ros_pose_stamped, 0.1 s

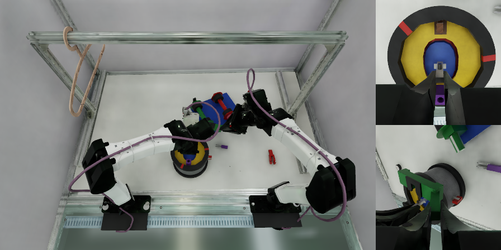R 276 -109 189, 42 54 -73, -20 -73 -65, 12. L 201 37 149, 48 -2 -88, -8 -100 -2, 10. Camera -167 16 969, 51 3 -86, -1 -100 -4
right_pose: {position: {x: 0.2757, y: -0.1088, z: 0.1892}, orientation: {x: -0.914, y: 0.172, z: -0.170, w: 0.325}}
right_gripper: {position: 0.0125}
left_pose: {position: {x: 0.2010, y: 0.0367, z: 0.1491}, orientation: {x: 0.968, y: -0.042, z: 0.246, w: 0.002}}
left_gripper: {position: 0.0098}

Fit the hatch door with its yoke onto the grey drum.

right_pose: {position: {x: 0.2759, y: -0.1087, z: 0.1894}, orientation: {x: -0.914, y: 0.172, z: -0.170, w: 0.325}}
right_gripper: {position: 0.0000}
left_pose: {position: {x: 0.2038, y: 0.0346, z: 0.1586}, orientation: {x: 0.967, y: -0.043, z: 0.252, w: 0.010}}
left_gripper: {position: 0.0000}
